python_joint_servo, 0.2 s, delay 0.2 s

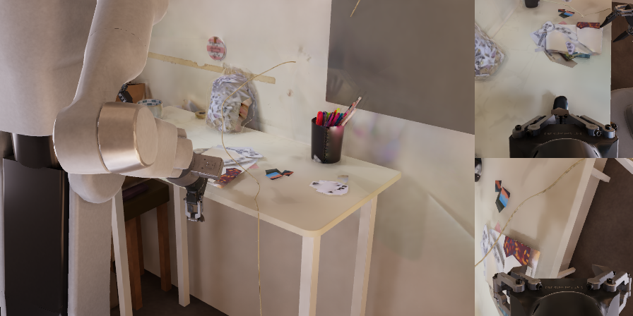R joints -123 70 24 124 101 9 20, 244 -227 -26, 70 6 -71, -71 -6 -70, 102. L joints 23 -36 27 -89 -20 19 66, 451 116 95, -2 -64 -77, -100 4 0, 0. Camera -837 -779 596, 84 38 -39, 41 -91 0
right.servo_j([-2.149, 1.218, 0.428, 2.156, 1.757, 0.161, 0.354])
right.gripper.move(0.102)
left.servo_j([0.407, -0.629, 0.476, -1.556, -0.345, 0.324, 1.148])
left.gripper.move(0.000)

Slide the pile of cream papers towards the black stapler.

right.servo_j([-2.151, 1.212, 0.428, 2.163, 1.759, 0.167, 0.349])
